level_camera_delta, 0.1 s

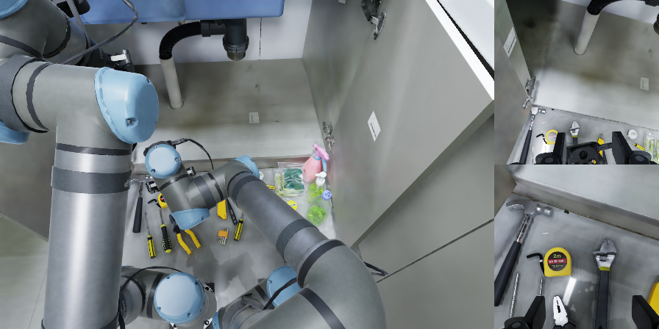R -235 810 454, -16 92 35, 91 0 41, 78. L -274 412 470, 0 85 52, 95 -16 25, 44. Camera 1007, 0 84 55, 100 0 0

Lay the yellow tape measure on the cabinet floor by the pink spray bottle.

R465561500502496500501 L500500500500500500499
